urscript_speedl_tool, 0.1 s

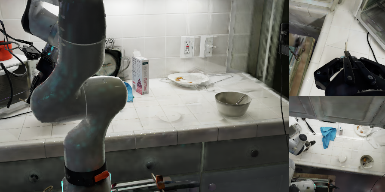R -420 463 1149, -49 83 -25, -43 2 90, 4. Camera 572, 0 36 93, 100 1 0

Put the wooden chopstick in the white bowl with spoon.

speedl(in_tool([0.000, 0.000, 0.000, 0.00, 0.00, 0.00]), a=5)
rq_move(250)
